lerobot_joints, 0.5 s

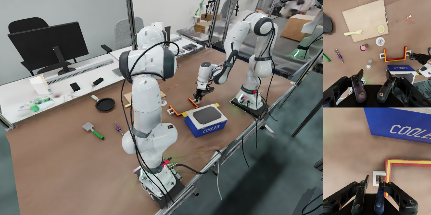R joints 44 10 9 -151 -10 160 -108, 243 -178 37, -1 -1 -100, 17 98 -1, 32. L joints -22 7 -22 -101 -4 97 -25, 381 135 330, -20 7 -98, -31 -95 0, 75. Camera -352 753 964, 55 -46 -70, -64 -77 0
{"right_j1.pos": 43.5, "right_j2.pos": 9.9, "right_j3.pos": 9.2, "right_j4.pos": -150.7, "right_j5.pos": -10.1, "right_j6.pos": 160.3, "right_j7.pos": -107.6, "right_grip.pos": 38, "left_j1.pos": -21.8, "left_j2.pos": 7.3, "left_j3.pos": -21.7, "left_j4.pos": -101.0, "left_j5.pos": -4.0, "left_j6.pos": 96.9, "left_j7.pos": -25.0, "left_grip.pos": 88}

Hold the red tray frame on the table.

{"right_j1.pos": 44.3, "right_j2.pos": 13.2, "right_j3.pos": 7.4, "right_j4.pos": -150.2, "right_j5.pos": -12.5, "right_j6.pos": 163.9, "right_j7.pos": -104.4, "right_grip.pos": 38, "left_j1.pos": -21.8, "left_j2.pos": 7.3, "left_j3.pos": -21.7, "left_j4.pos": -101.0, "left_j5.pos": -4.0, "left_j6.pos": 96.9, "left_j7.pos": -25.0, "left_grip.pos": 88}
